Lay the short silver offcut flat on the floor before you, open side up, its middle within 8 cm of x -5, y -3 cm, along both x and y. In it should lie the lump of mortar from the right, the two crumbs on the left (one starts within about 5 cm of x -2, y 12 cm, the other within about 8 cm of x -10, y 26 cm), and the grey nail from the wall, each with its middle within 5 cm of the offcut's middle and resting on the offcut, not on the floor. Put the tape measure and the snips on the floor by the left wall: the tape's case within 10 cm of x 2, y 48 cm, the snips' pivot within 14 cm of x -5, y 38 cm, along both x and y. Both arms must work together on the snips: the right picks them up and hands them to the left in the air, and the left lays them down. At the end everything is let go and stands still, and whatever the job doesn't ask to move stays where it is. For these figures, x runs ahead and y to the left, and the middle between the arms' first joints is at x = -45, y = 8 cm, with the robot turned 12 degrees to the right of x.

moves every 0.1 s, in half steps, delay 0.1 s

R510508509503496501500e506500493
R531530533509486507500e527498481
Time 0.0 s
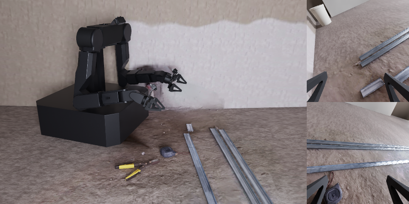C520 R515641612588535469479471407099e398637631 L556642721588536470458529414100e450638779

R559560568517472517500e553492459
R576586585517462530500e582484434
R570608587514458539500e596472420
R549628576511458547500e603460415
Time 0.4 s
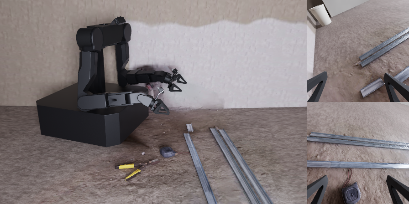C520 R528655631585552498507484402099e410633622 L556642721588536470458529414100e450638779

R522642547505460556500e603448415
R497640503499468560500e600438419
R478626453492480558500e589430425
R468604418488490554500e578430433
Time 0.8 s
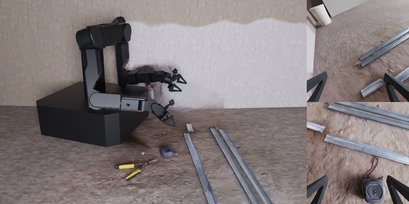C520 R529681639556580520536498407099e428624607 L556642721588536470458529414100e450638779

R463582400485496546500e561436446
R470556407486500533500e545448460
R482530432490504521500e527466475
R491512465495502508500e511484490
